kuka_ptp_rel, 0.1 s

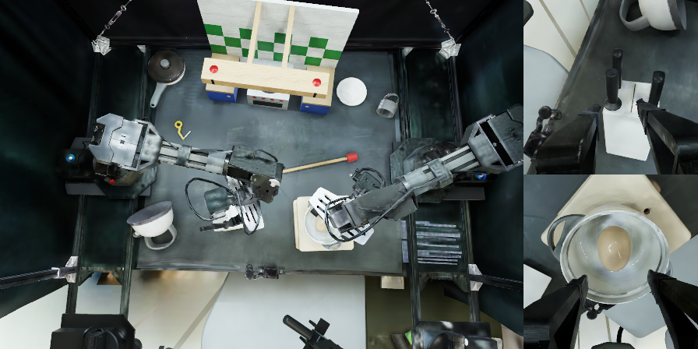R joints 26 0 4 0 85 157, -166 -141 208, 0 0 -100, -64 -77 1, 53. L joints -10 24 -19 -30 114 143, -161 119 201, -36 56 -75, 91 40 -14, 31. Camera -200 22 1029, 18 1 -98, 2 -100 -1

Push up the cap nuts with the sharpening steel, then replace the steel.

R: PTP_REL {A1 0.00, A2 0.01, A3 0.10, A4 0.00, A5 -0.10, A6 -0.01}
R: GRIP(54.1)
L: PTP_REL {A1 -0.89, A2 -0.65, A3 2.00, A4 0.40, A5 -1.59, A6 0.53}
L: GRIP(30.5)
